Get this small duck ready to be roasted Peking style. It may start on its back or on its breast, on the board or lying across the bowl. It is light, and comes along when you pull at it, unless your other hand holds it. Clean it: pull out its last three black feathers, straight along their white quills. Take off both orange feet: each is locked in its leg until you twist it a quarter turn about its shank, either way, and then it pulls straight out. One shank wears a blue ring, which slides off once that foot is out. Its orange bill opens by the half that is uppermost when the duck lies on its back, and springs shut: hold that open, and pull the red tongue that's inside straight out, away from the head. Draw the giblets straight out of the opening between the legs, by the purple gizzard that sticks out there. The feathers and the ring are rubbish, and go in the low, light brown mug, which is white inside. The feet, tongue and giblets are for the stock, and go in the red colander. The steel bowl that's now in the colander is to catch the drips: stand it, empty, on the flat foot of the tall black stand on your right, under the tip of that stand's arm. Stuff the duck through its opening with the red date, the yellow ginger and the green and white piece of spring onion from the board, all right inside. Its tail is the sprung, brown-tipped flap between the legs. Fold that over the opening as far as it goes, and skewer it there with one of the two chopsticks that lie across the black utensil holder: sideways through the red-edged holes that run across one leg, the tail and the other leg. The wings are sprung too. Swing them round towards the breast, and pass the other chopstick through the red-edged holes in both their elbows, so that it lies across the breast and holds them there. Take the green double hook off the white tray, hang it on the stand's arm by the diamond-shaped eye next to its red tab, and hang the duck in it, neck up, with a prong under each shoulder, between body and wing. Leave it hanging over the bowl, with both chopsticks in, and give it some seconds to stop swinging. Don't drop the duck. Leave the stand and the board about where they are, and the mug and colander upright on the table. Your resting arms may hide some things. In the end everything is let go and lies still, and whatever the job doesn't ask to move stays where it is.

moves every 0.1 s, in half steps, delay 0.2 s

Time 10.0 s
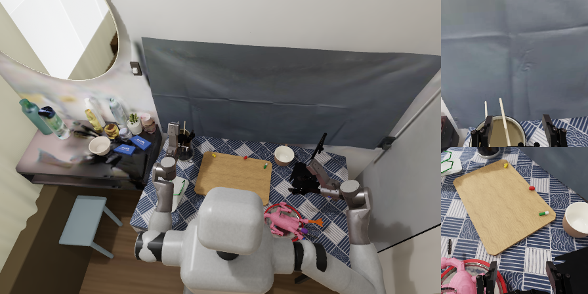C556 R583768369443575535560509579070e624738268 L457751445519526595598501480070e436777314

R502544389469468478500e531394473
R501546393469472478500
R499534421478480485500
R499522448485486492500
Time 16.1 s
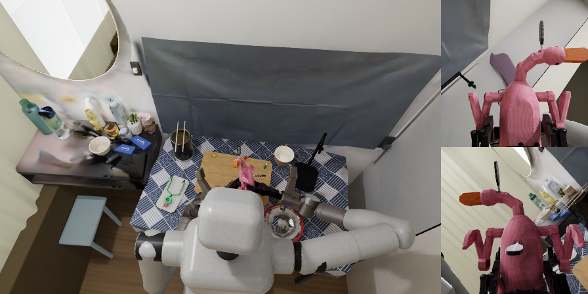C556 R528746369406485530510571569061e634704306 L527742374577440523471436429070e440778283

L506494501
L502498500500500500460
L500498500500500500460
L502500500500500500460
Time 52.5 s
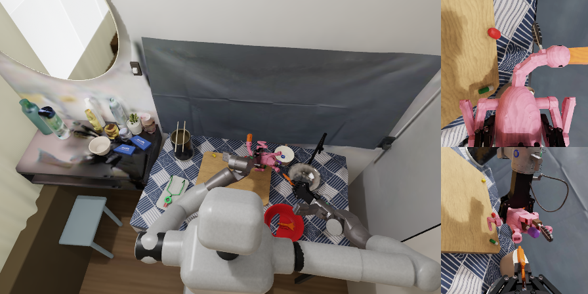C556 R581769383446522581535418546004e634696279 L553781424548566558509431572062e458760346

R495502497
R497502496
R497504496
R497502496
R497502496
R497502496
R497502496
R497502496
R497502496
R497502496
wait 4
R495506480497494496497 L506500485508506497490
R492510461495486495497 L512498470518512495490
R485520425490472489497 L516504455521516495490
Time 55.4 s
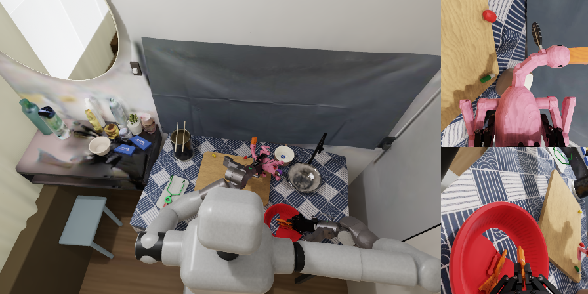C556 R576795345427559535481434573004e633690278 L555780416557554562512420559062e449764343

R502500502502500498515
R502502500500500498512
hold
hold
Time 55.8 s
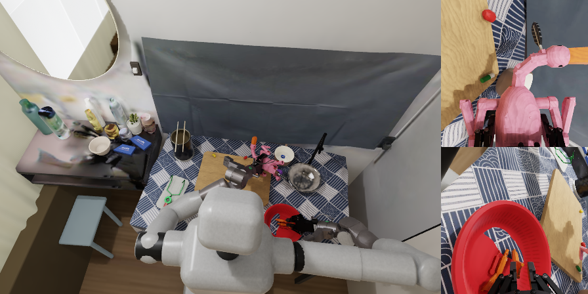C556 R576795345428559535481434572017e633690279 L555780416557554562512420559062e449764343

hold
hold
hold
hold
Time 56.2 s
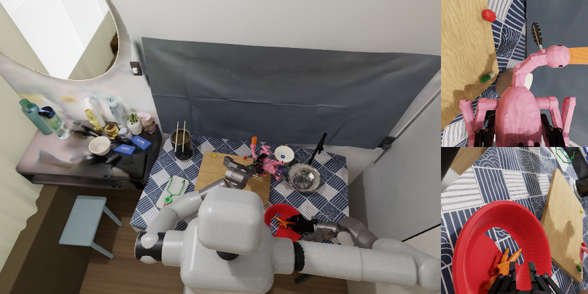C556 R576795345428559535481434572017e633690278 L555780416557554562512420559062e449764343

R500472502 L504500487506506497490
R500446502 L509500477513510494490
R501432522513502504500 L517504449525520492490
R502432540526506510500 L524506428535526489490
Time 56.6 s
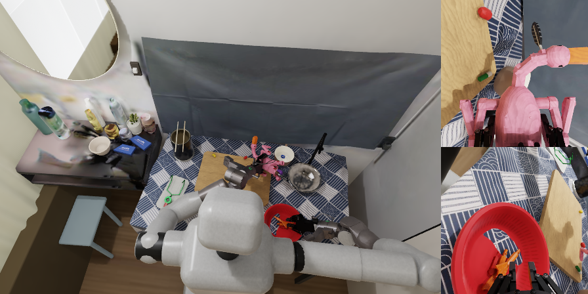C556 R576790345427559535481434573017e632688277 L556779414560550563512417554062e447766340

R501454563538510515500 L523510424533526489490
R503478574547512519500 L519512433527522492490
R499486579550512523500 L512508456520516495490
R498484573548512523500 L508508471512510496490
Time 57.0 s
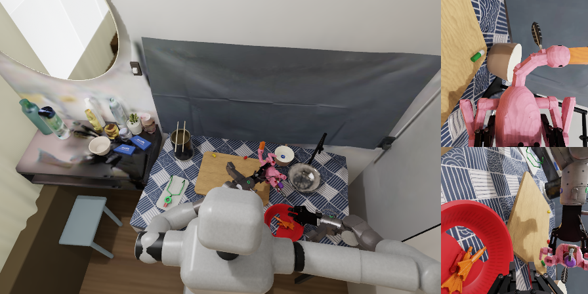C556 R576780357425540553493416553017e632689277 L561779402574529561512405530062e439770334

R488470546540510523515 L502504488504504499490
R481462521531504522515 L501504494
R487476506516500512510
R496496503
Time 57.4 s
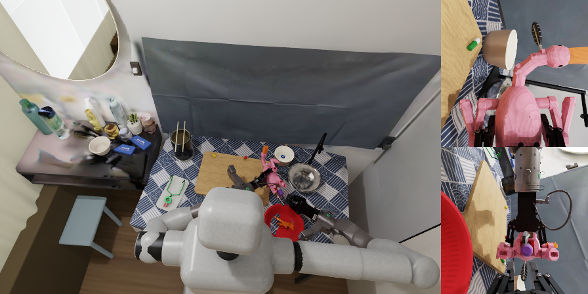C556 R574773367425509566511404526030e635701282 L562780398576525559512404525062e437770332

hold
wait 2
R491502509
R482502517
R473500524500498502500
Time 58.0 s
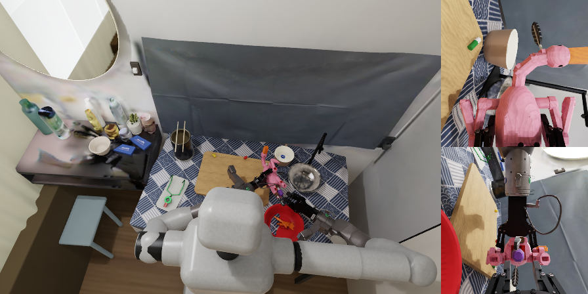C556 R573773368425508566512404525032e635703283 L562780398576525559512404525062e437770332

R468498529
R471498524
R479496519500498500500
R487496510
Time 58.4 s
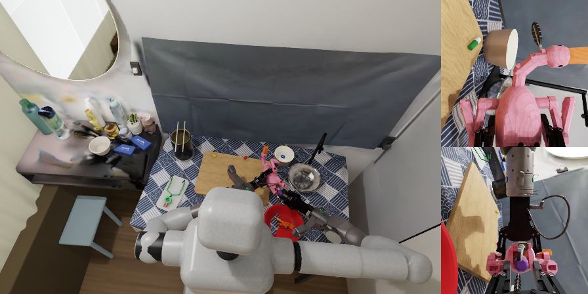C556 R568774373424507565512404525032e636706285 L562780398576525559512404525062e437770332

R495494505
R498496500500498502468
R498496500500498502468
R500496502502500500480
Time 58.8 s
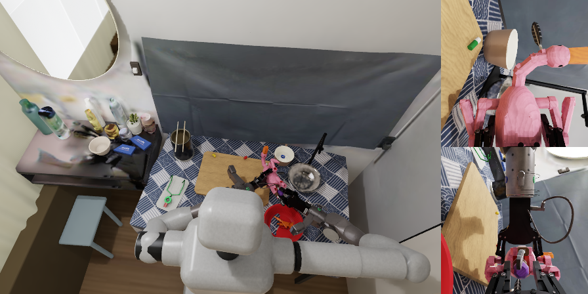C556 R567774373424508564512404526020e636707285 L562780398576525559512404525062e437770332

R500498502502500500481
R500498502502500500481
hold
hold
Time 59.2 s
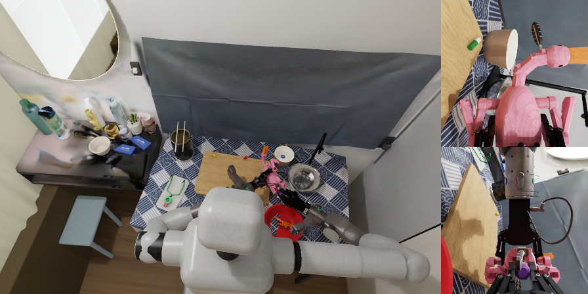C556 R567774374423507564512404526020e636706285 L562780398576525559512404525062e437770332

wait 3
R506494483
R511490462
R517486439
R520488426 L495506505
R523488422 L498504502
R523490420
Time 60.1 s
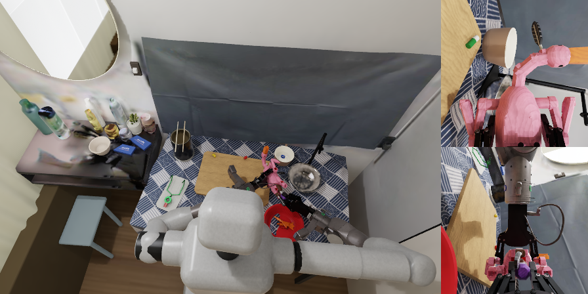C556 R570770364423506564512404524020e635700282 L562779398577525559512404525062e437770332

R523490422
R523490422
R517492439
R512496456
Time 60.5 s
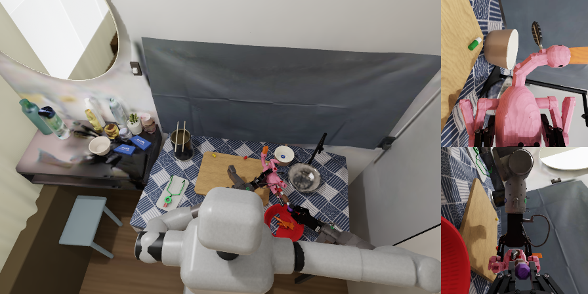C556 R575767349423506564512404524020e633692278 L562780398576526559513404525062e437770332

R505498477
R501502490
R497502496
R497502496
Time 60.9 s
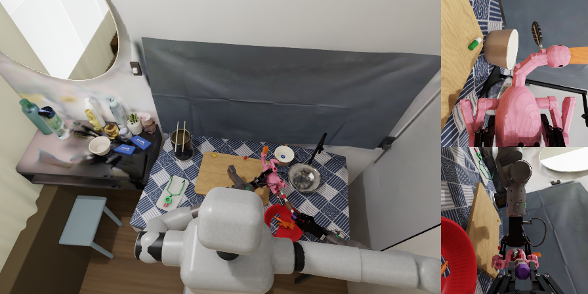C556 R576767344424507564512404525020e632688276 L562780398576525559513404525062e437770332

R497502496
R497502496
R497502496
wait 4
R504524473486504490490 L483486510506500499490
R508548446475506479490 L469474523510498501490
R502574441475500479490 L473482522508498501490
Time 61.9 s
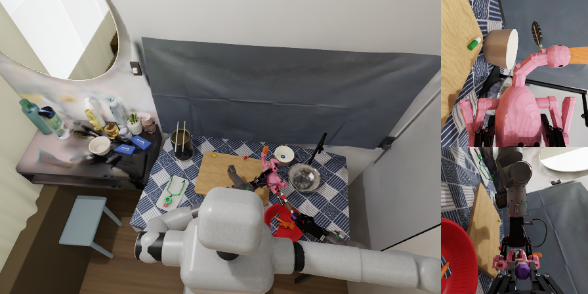C556 R576769342424511564510404528020e632687276 L562779398577524559512404524062e436770332

R491588453480492485490 L489494510
R492578475489494494490
R499560492
R502534500
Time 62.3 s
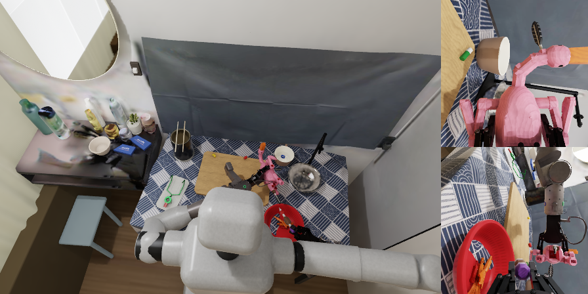C556 R575784333425529560498409541020e632687277 L558776401576522561512403520062e434770332

R502512500
R504500501502500500515
R502500500502500500515
R502502500500500498513
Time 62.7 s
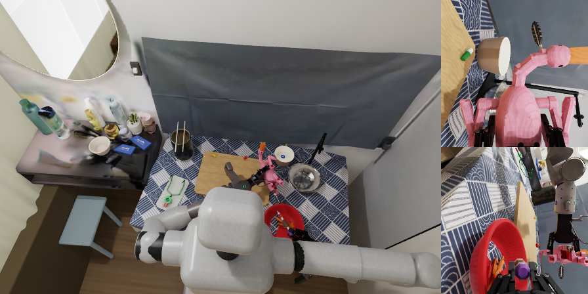C556 R575788333425528560499409541021e634692279 L558777401576522561512403520062e433769332

hold
hold
hold
hold
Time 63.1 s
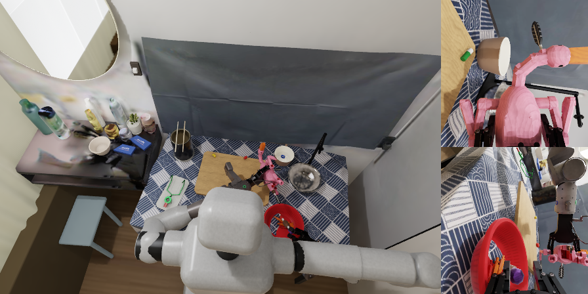C556 R575788332425529560498409541033e634692279 L558777401576522561512403520062e433769332

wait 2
R500474502 L489490510504500499490
R500450502 L478480517506500501490
R493434519507498509500 L482484515
R481430535512494516500 L495490507
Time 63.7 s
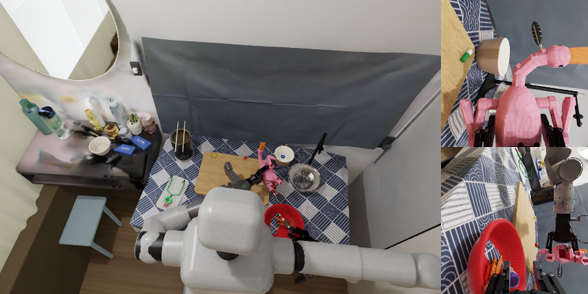C556 R576784332425529560498409542033e633690278 L556775403576521561512403519062e432769332

R467448563520492529500
R459468583526490539500
R468476598525492523489
R483472606525500504489
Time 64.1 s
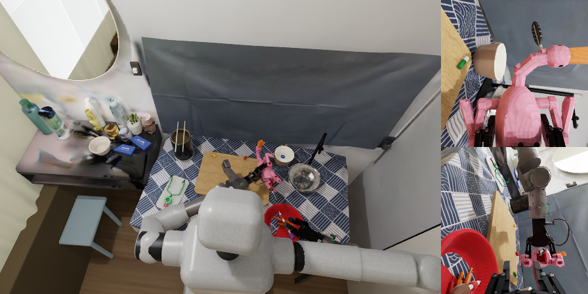C556 R570773343419506558515406531033e633692279 L555774404576521561513402518062e431768333

R496470587521504493492
R501476564515504490500
R503486532507504493500
R502492512
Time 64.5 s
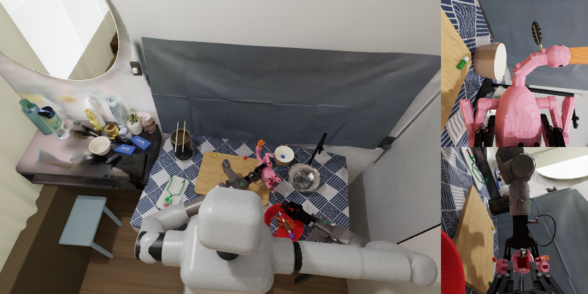C556 R568769360420500559514403519023e635701282 L555774404576521561513402518062e431768333

hold
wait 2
R491498507
R480498515
R469496523500498502500
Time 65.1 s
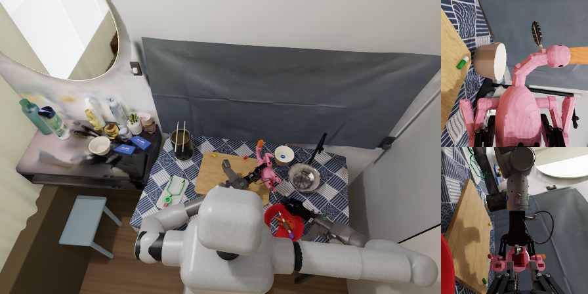C556 R567768362420501560512402518023e635702283 L555774404576521561513402518062e431768333

R465496525
R469496523
R476496516
R487496508
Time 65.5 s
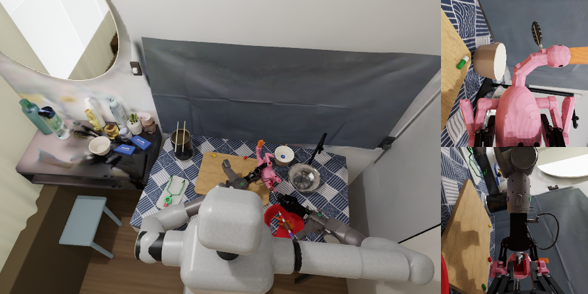C556 R562768366420501560513403519023e636704284 L555774404576521561513402518062e431768333

R494496503
R498498502500498500477
R498498502500498500477
R500498502500500500489
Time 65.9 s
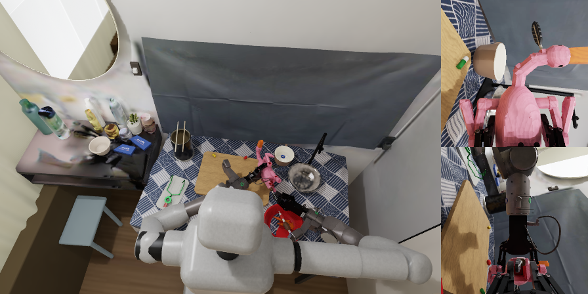C556 R560768367419501559513403519012e636705284 L555774404576521561513402518062e431768333

hold
hold
hold
hold
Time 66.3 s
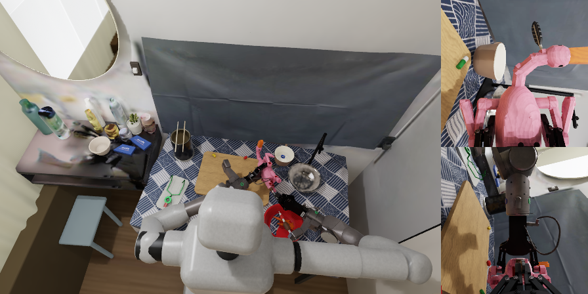C556 R560768367419501559513403519003e636704284 L555774404576521561513402518062e431768333

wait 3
R510498482
R519496465
R520498459 L496504503
R519500463 L494506503
R511504476
R503506490
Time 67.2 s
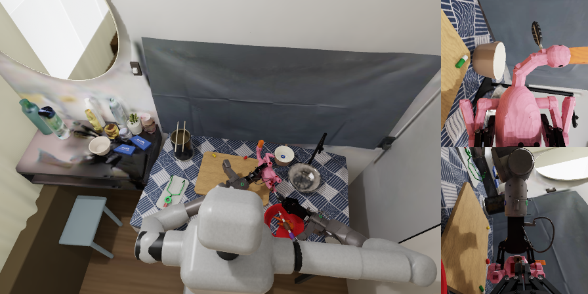C556 R564766361420500559513402517003e635701282 L556774403576521561513402518062e431768333

R499504494
R499504494
R499504494
R497504496
R497504496
R499504496
R499504496
R500502498
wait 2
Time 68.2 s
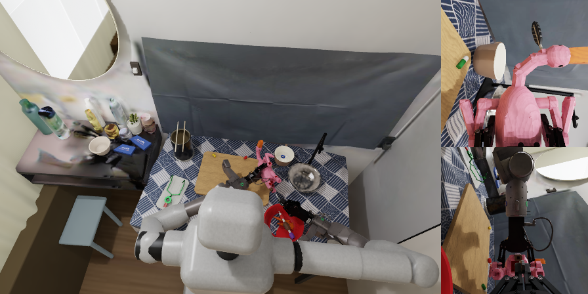C556 R565766360420500559513402518003e635700281 L555774403576521561513402518062e429768332

R507506517493504497498 L494494487501504492490
R515508536487510496498 L486490474500510484490
R531506572479518493498 L469482450496522472490
R543510599470526488498 L454472434495530464490
R546504611470528486498 L445470427494532460490
R544502611470526486498 L447470427494532458490e444498433
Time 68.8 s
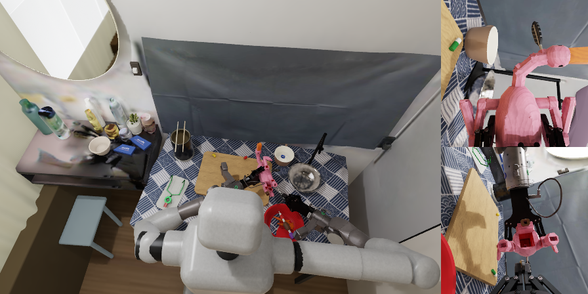C556 R571771373429517568511407534003e635699281 L551769393587506549496402519062e421768326

R542502611468528486498 L447472425494532458490e460500435
R540502611470528488498 L445474429492530459490
R532500607470530488498 L451480438493528465490
R528500607470532488498 L458482445494524471490
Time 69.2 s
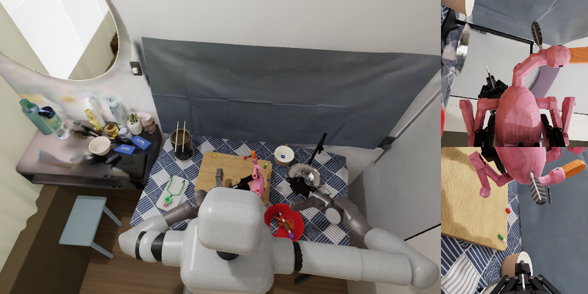C556 R581774394447542574511417555003e635703283 L541761377594478526472408526062e411767316

R513498601470532488498 L473488464497516480490e503508475
R508498598470532488498 L483496478498510488490e511512476
R495496592470534490498 L491496495497504492490
R491494592470536490498
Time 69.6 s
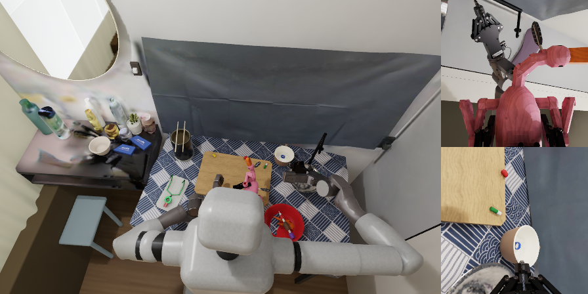C556 R587778413471566569519433572003e634714296 L535759368592465514462413532062e408766312

R480494588470534490498
R480496588472534490498e432542643
R480516574477530491498e431528623 Le510508488
R480534559479524493498 Le510510486
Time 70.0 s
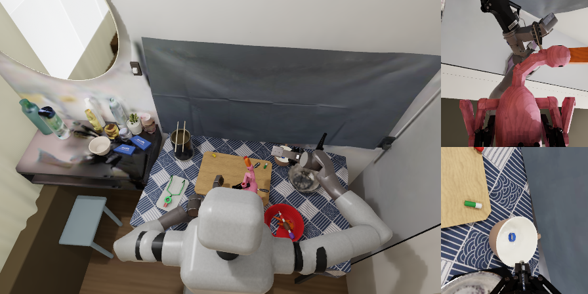C556 R587780429496583556534448579003e626726318 L534759368592464514461414533062e409767311

R488560532487512496498
R494574517496504499498
R500572498
R497552494
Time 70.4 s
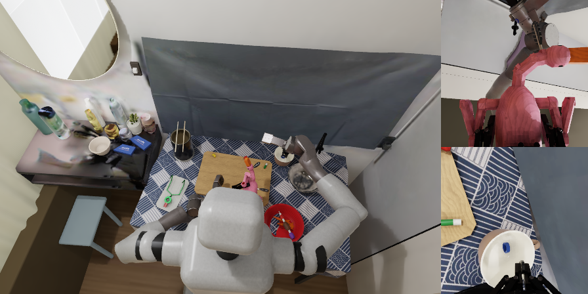C556 R585789438504587549541454579003e617730333 L534758368592463514461414533062e410768310

R498524498
R498510500 Le507506491
R498502500500500500515 Le508508489
R498500500500500500515
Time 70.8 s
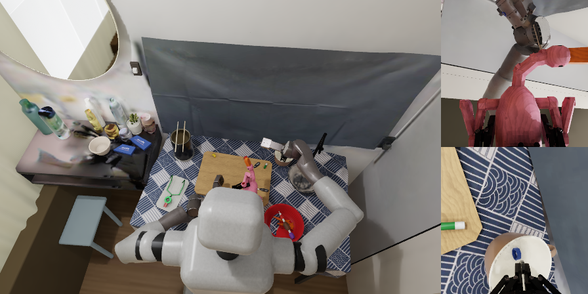C556 R585796437505588548541455579003e616733333 L534758368592464514461414533062e410768309

R500500500500500500512
hold
hold
hold
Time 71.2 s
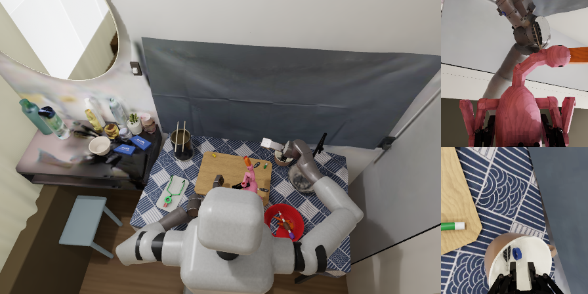C556 R585796437505588548541455579016e615733333 L534758368592463514461414533062e411769308

hold
hold
R500478500
R498456500
R496412499504494499500
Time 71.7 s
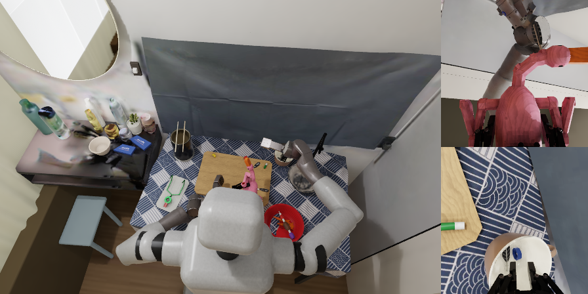C556 R585795436504588547541456580016e616732333 L534758368592463514461414533062e411769308

R491386493504488499500
R479382479510470503500
R462396463515454504500 Le510508488
R456426444519450503505 Le512508486
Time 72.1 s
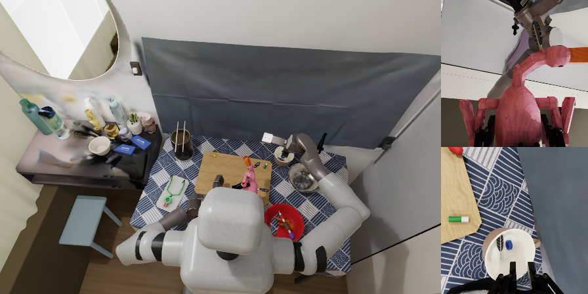C556 R580774433495586550528453583016e622725328 L534758368592464514461414533062e412769307

R449444439525450504505
R443466429525450506500
R443476425525450504500
R442478423525448504500
